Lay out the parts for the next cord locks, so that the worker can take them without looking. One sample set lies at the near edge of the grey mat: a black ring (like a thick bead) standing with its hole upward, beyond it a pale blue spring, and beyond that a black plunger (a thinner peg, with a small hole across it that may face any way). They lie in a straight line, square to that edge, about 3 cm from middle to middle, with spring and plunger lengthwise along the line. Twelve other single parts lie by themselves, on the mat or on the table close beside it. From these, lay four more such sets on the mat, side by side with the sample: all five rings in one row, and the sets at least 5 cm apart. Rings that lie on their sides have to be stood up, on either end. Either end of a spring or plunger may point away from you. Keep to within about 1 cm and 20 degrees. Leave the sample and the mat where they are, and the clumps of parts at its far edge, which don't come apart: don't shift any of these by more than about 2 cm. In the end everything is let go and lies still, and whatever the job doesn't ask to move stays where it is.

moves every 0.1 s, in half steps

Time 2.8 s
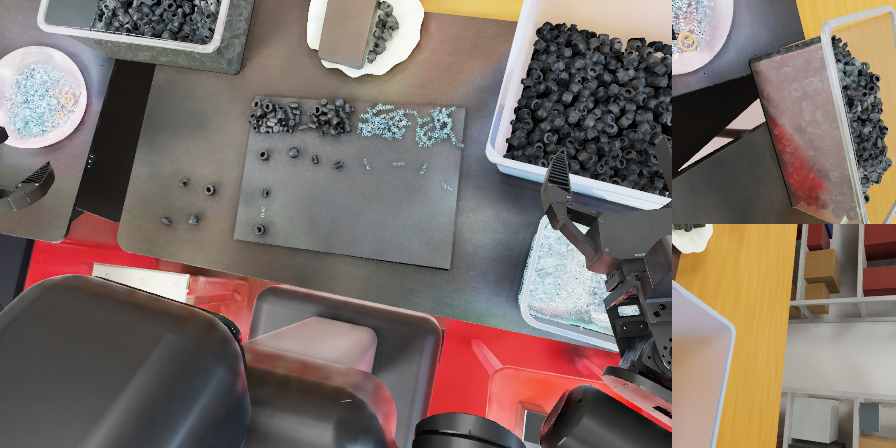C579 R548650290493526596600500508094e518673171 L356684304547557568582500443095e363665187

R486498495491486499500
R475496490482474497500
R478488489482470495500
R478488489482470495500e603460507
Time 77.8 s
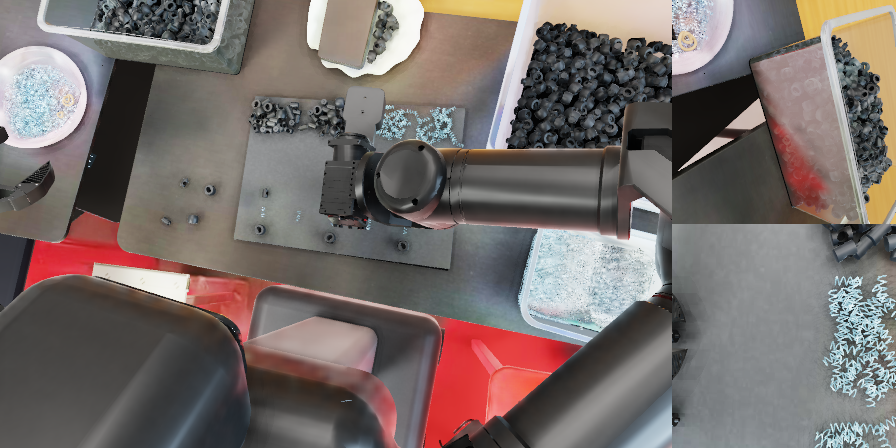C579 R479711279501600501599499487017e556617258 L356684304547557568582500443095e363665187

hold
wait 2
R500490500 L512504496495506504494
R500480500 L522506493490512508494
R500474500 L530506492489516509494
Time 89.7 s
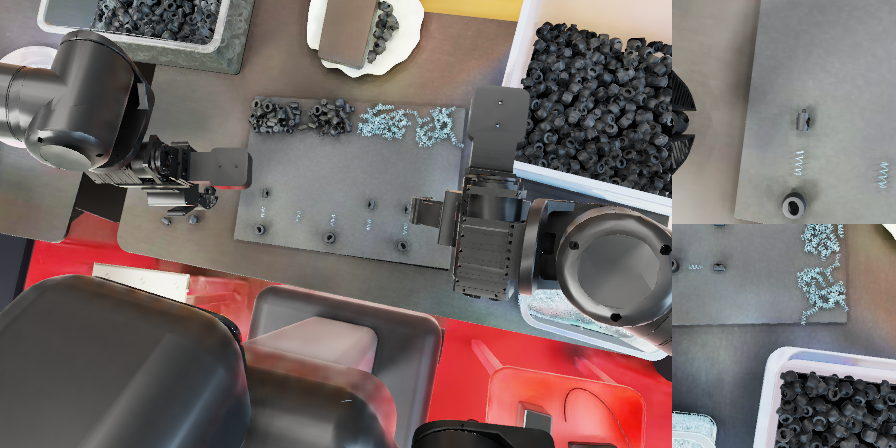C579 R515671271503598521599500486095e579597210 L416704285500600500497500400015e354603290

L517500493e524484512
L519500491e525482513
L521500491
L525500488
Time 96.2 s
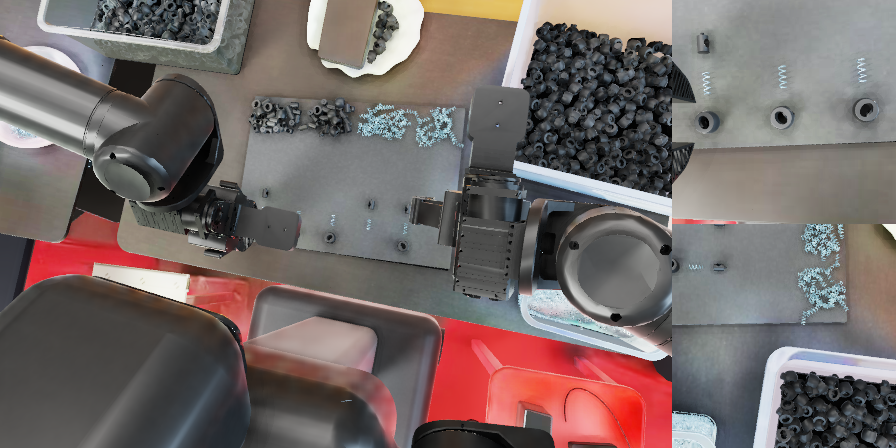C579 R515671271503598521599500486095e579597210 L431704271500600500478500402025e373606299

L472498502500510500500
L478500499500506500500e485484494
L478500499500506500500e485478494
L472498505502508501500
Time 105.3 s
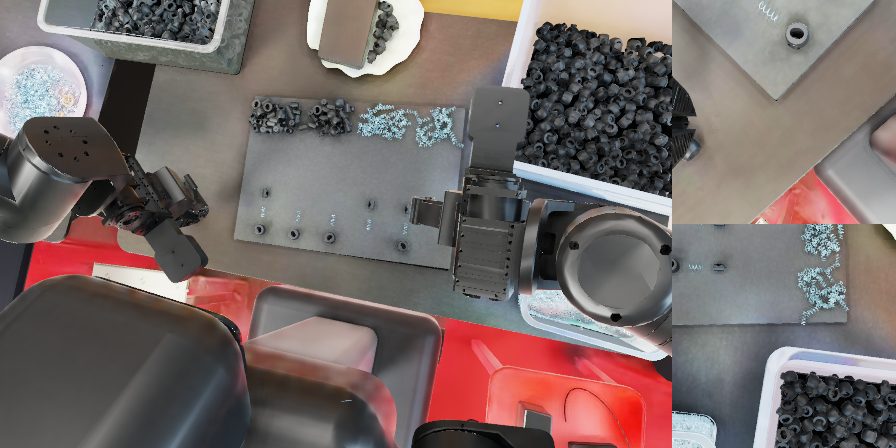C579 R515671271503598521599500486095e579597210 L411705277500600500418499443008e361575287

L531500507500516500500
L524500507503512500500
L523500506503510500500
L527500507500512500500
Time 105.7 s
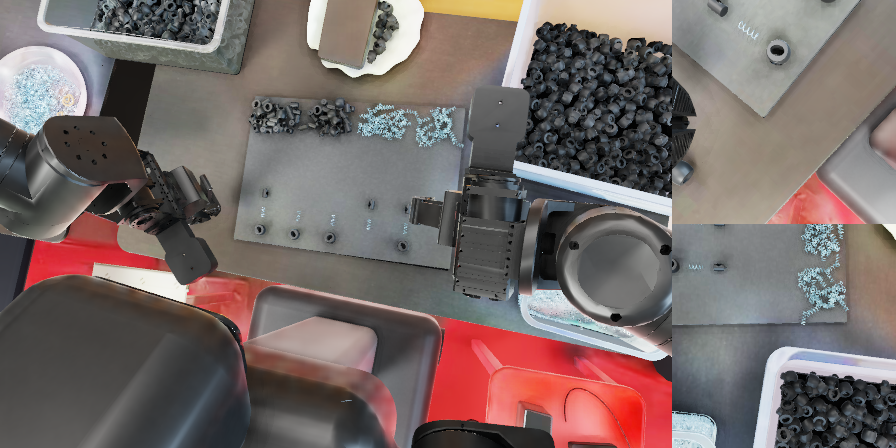C579 R515671271503598521599500486095e579597210 L416705278499600500413499451008e366575289

L531500507500514500500
L532500510501514498500
L531500507501516498500
L523502509500510500500
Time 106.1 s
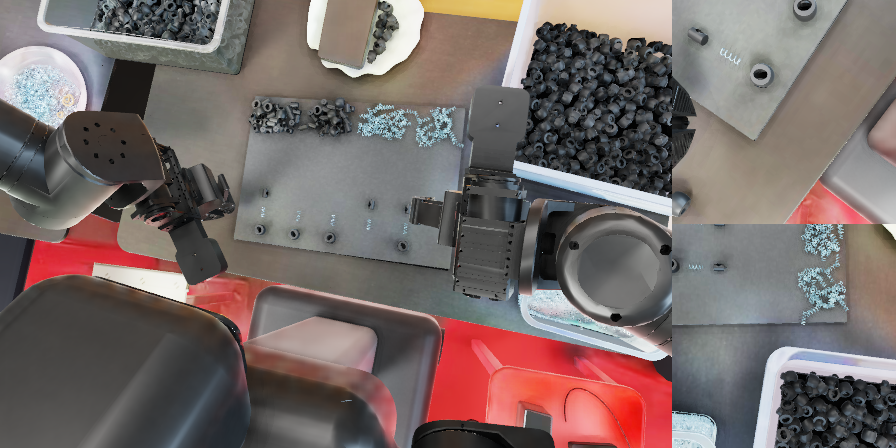C579 R515671271503598521599500486095e579597210 L421704279500600500409500459008e371575291

L524502507500510500500
L527500507500512500500
L531500507501516498500
L533500509501516498500
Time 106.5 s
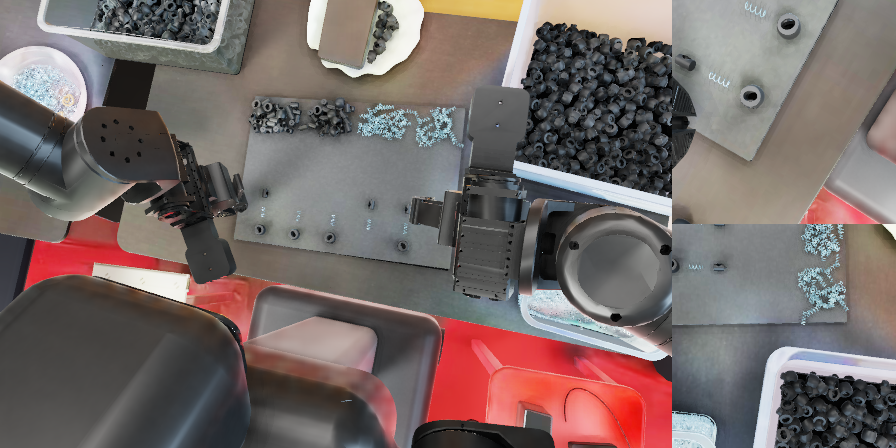C579 R515671271503598521599500486095e579597210 L427705280500600500405500468008e376575293

L531500507502514501500
L524500507502510501500
L524500507501510498500
L527500507501512498500
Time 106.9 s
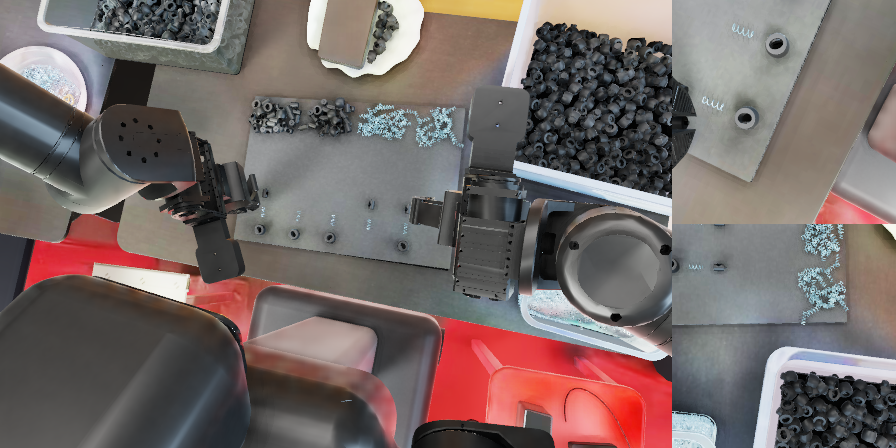C579 R515671271503598521599500486095e579597210 L431705280499600500403500475008e381575293

L531500507500514500500
L531500507500516500500
L533500509501514498500
L524500507501510498500e505514506
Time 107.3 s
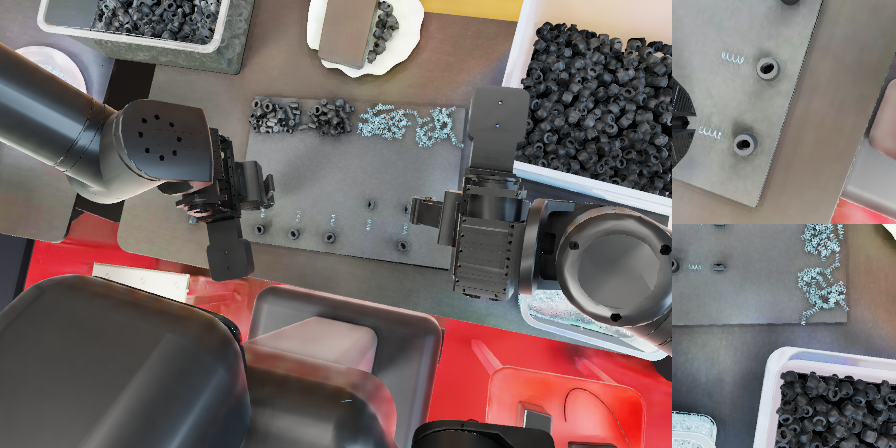C579 R515671271503598521599500486095e579597210 L437704281499600500401500486008e386575294

L524500507500510500500e501518508
L528502505500512500500
L533502506501514498500
L528502505501512498500
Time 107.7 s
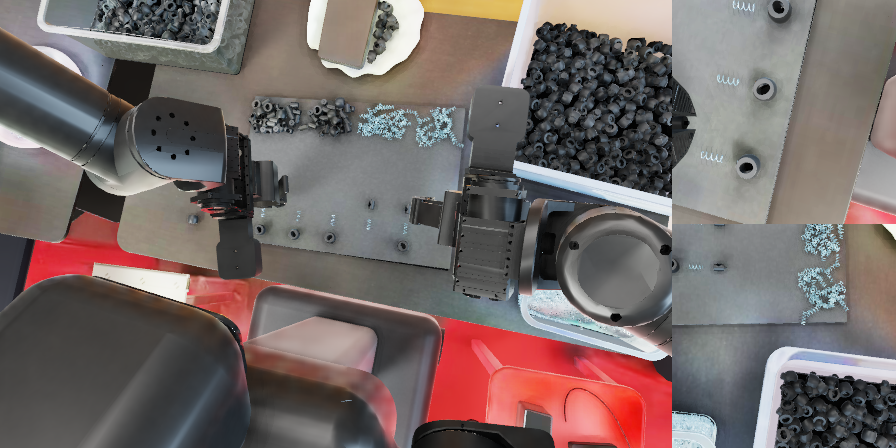C579 R515671271503598521599500486095e579597210 L442705282500600500400500495008e388577295

L526500508500510500500e501520508
L524500507500510500500e496524509
L519502504500506497500
L515506503501506498500
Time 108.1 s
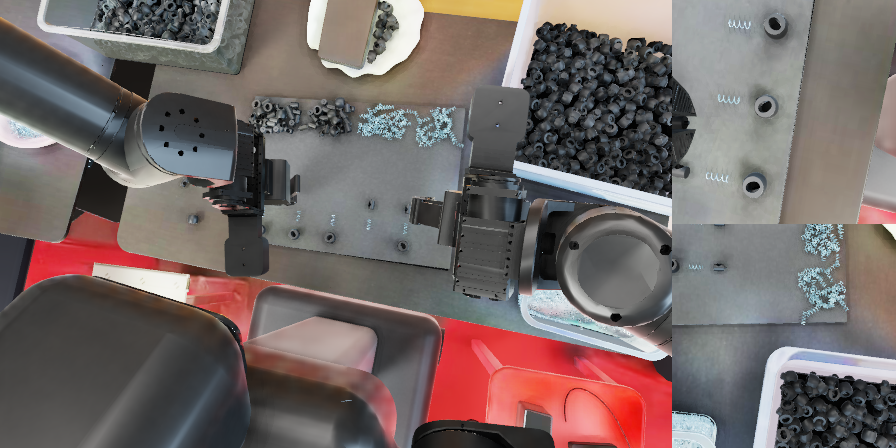C579 R515671271503598521599500486095e579597210 L446705283500600500400500501008e389580297

L514508505500508500500
L515510503500508500500e500522507
L514508505501508498500e494526508
L512508501500506497500
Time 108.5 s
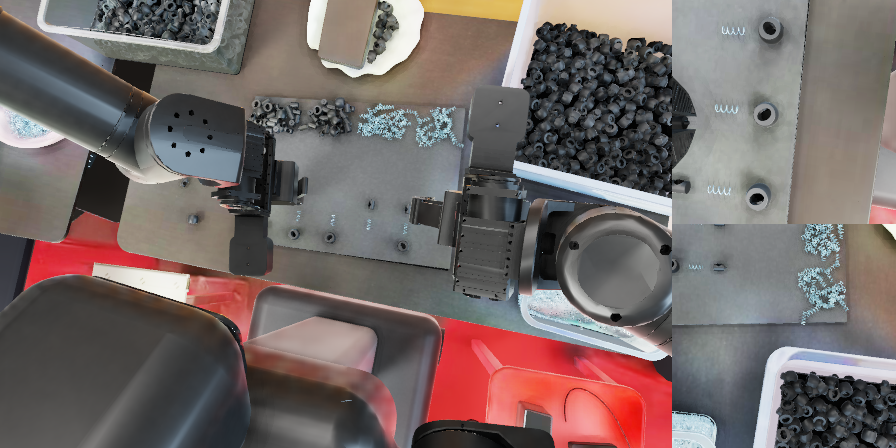C579 R515671271503598521599500486095e579597210 L448707283500600500400500507008e389583298

L510508502500504500500
L509506504500504500500
L509506504500506500500e494522505
L509506504e490524508
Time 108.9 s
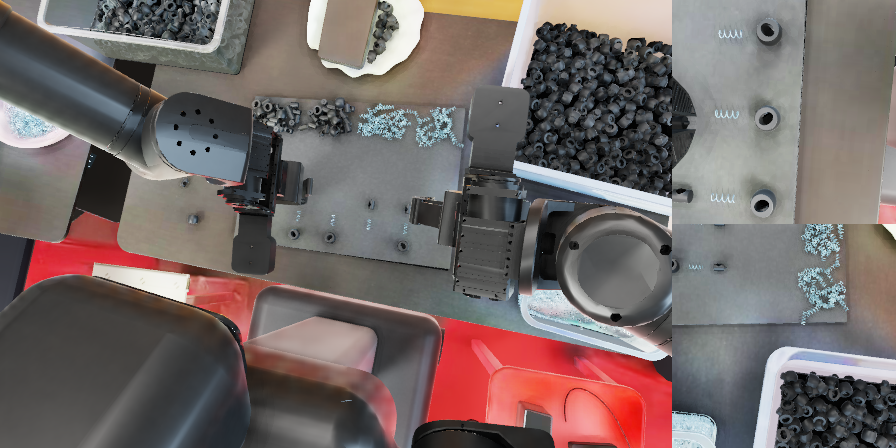C579 R515671271503598521599500486095e579597210 L450708283499600500401499511008e390586298

L510506502500504497500
L508504503
L505506503
L503508502
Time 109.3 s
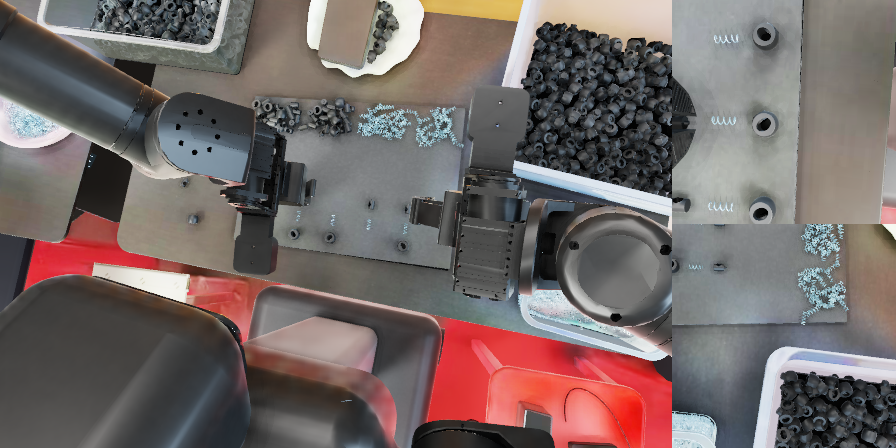C579 R515671271503598521599500486095e579597210 L451709283500600500401500512008e389588299

L502510504e491524506
L502510504e488526506
L502508501500500500500
L503506502
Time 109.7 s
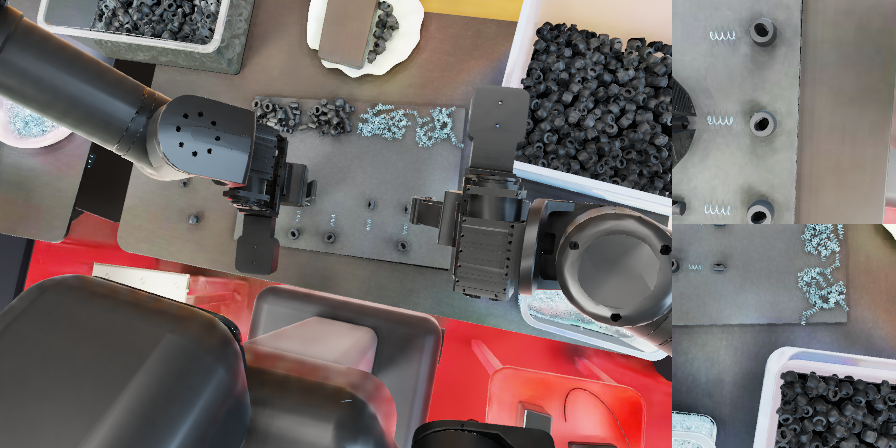C579 R515671271503598521599500486095e579597210 L451710283500600500401500513008e388591300

L502506504
L500504503500500500514e490516503
L500504503500500500511e489516502
L503502502500500500508
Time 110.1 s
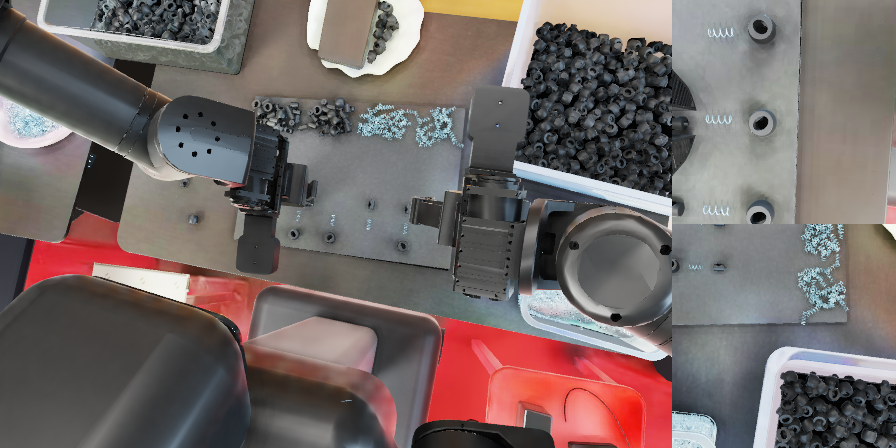C579 R515671271503598521599500486095e579597210 L450711283500600500401500513015e387593300

L503500502
L503500502
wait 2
L500488503
L499476502
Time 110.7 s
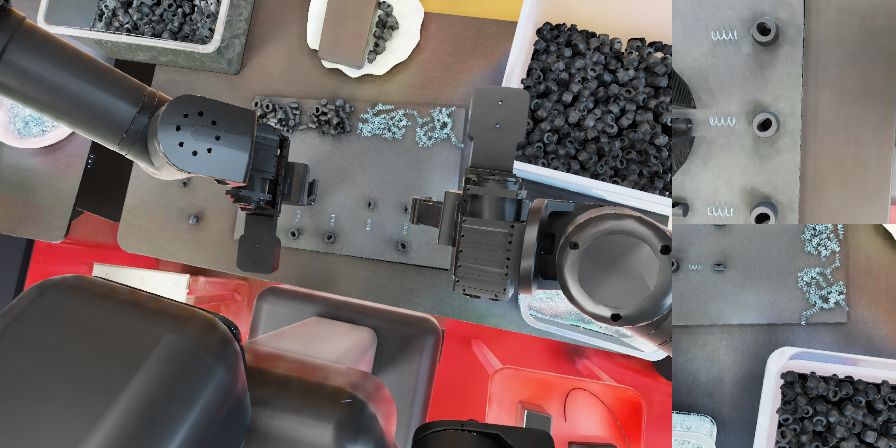C579 R515671271503598521599500486095e579597210 L451710284499600501401499513017e387592300

L500476500
L488482499498506499500
L477486501498508499500
L471488506500508500500
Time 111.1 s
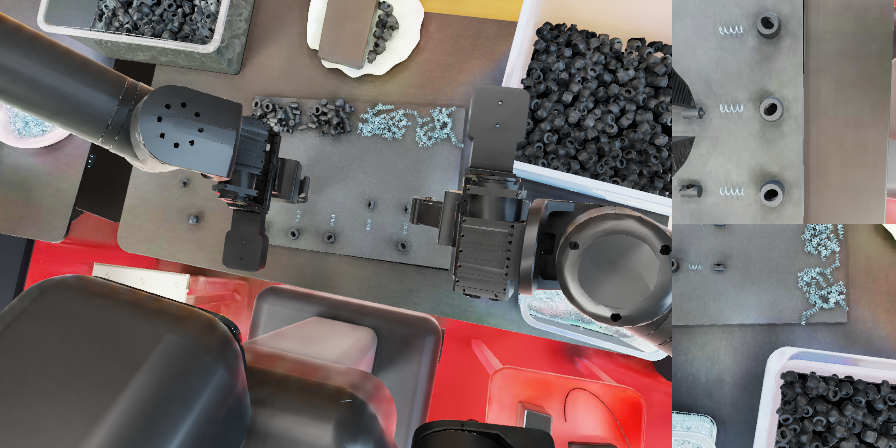C579 R515671271503598521599500486095e579597210 L448706284500600500401500517017e383589299

L470488504500508500500
L470488504500508500500e466494493
L476490503500506500500e469498493
L474494502500506500505
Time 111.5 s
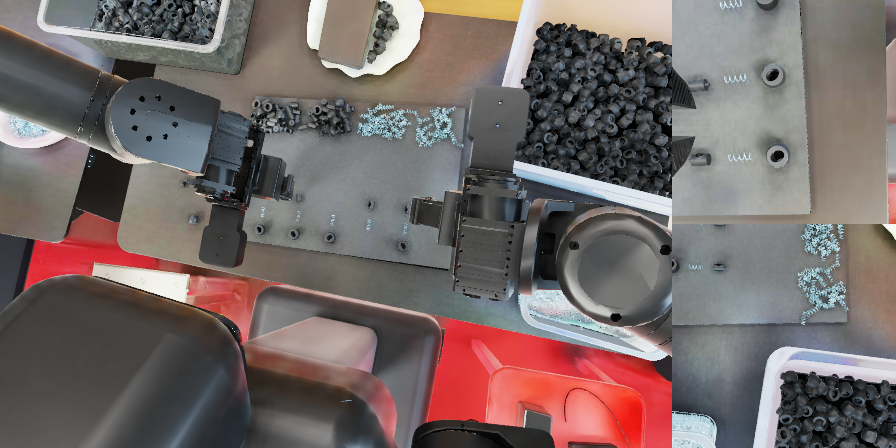C579 R515671271503598521599500486095e579597210 L443704285500600500402500522018e377588297

L472498502500508500505
L469500503500508500500
L469500503500508500500
L469498503500508500500
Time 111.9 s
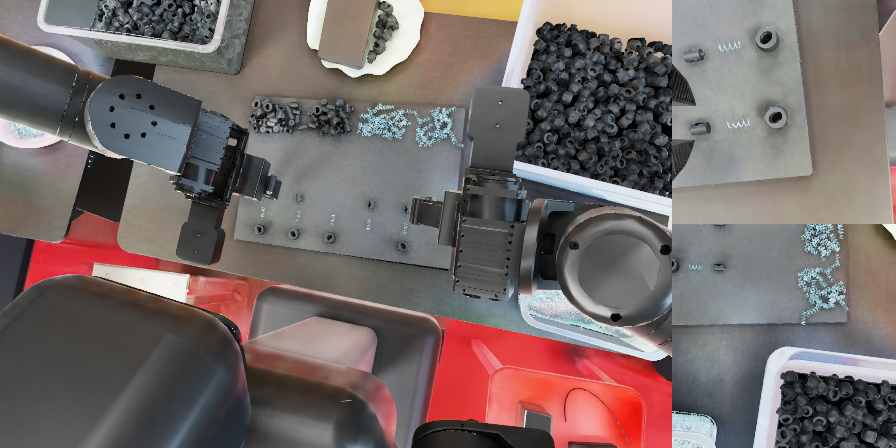C579 R515671271503598521599500486095e579597210 L437704286500600501404500528022e373586296

L469498503499508502500
L473500503499506502500
L474500506500506500500e470504491
L471500506500506500500e466504489
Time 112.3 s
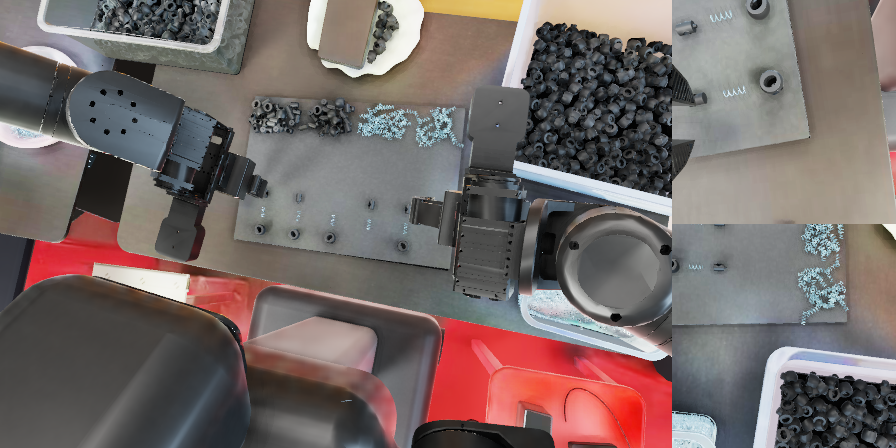C579 R515671271503598521599500486095e579597210 L433704287500600501406500533022e369585294

L470500504500506500500
L469500505500506500500
L470498504498508499500
L470498504500508500500
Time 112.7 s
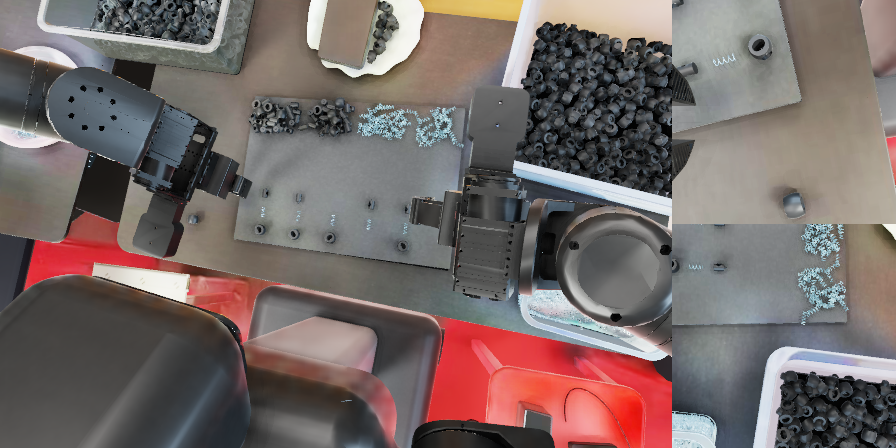C579 R515671271503598521599500486095e579597210 L426704288500600500408500539022e363585292

L474500506500506500500
L473500503500506500500
L471500506500506500500
L469498505500506500500
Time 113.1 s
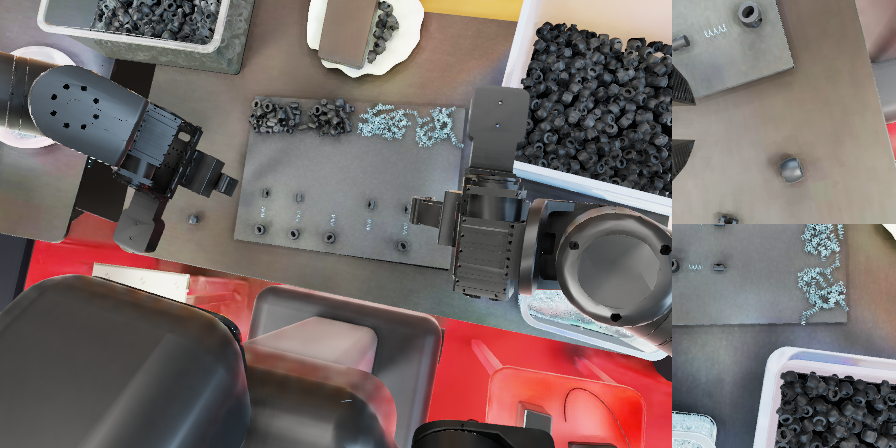C579 R515671271503598521599500486095e579597210 L420704289500600500410500543022e359584290

L469500505500506500500
L471500506500508500500e472506485
L469500505500508500500e472506485
L475498504
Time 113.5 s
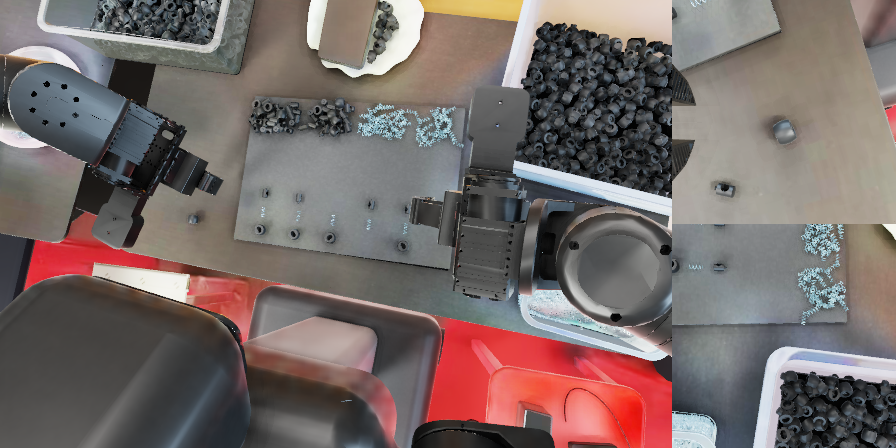C579 R515671271503598521599500486095e579597210 L414704290500600501412500548022e354584287

L478498504500504500500
L478500504500506500500
L478500504500506500500
L479500505
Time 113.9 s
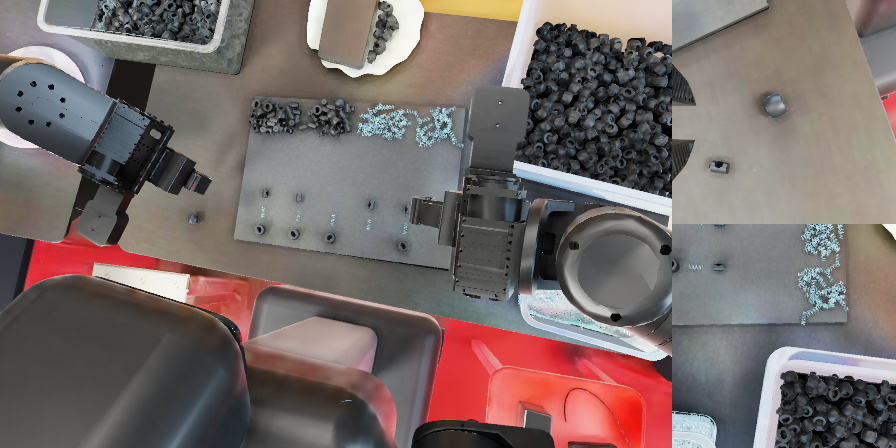C579 R515671271503598521599500486095e579597210 L411704290500600501414500551022e352584285

L482500505500504500500
L483500503
L486500502500504500500
L486500502
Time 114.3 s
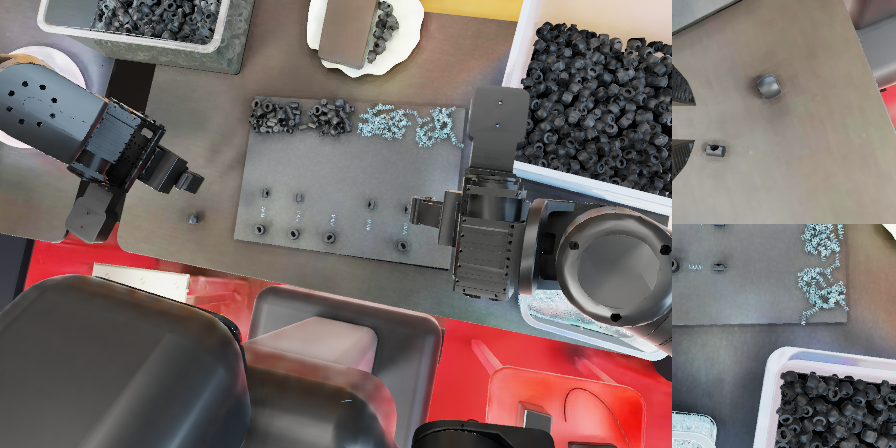C579 R515671271503598521599500486095e579597210 L407704291500600501416499554022e350584284

L488500504498502499500e486508492
L489500502
L493500503500502500500
L493500500
